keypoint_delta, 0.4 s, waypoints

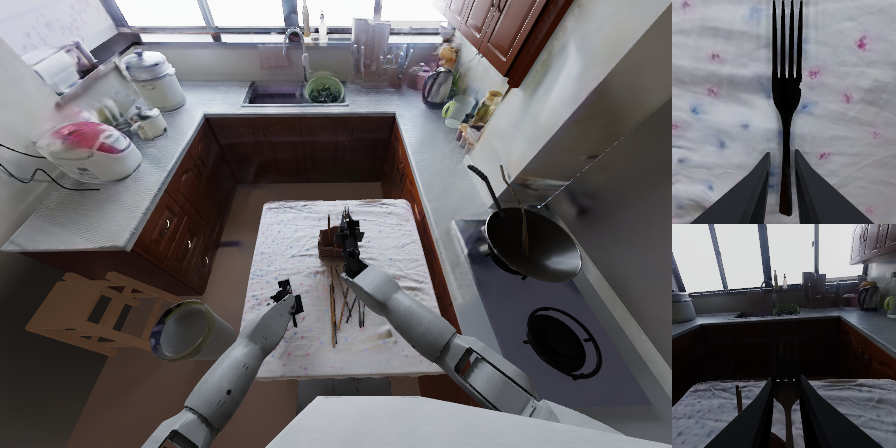R 43 681 501, -9 -4 99, 99 7 10, 21. L -173 945 236, -5 99 16, 96 0 28, 22. Base. Head 0 55. Camera 963, 1 82 57, 100 -1 0

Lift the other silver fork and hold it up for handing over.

R504562492522502502479498498 L500502500482500493524500506 B500500500
